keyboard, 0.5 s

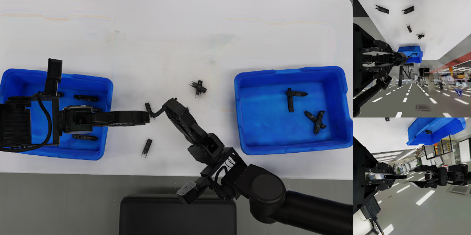R -13 644 122, -63 -25 73, 36 -93 -1, 14. L -77 622 88, 93 35 8, 36 -93 -1, 31. Camera 851, 0 99 14, 100 0 0

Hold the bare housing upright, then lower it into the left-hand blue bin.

R> x14 L> d19 f7 w1 e1 j1
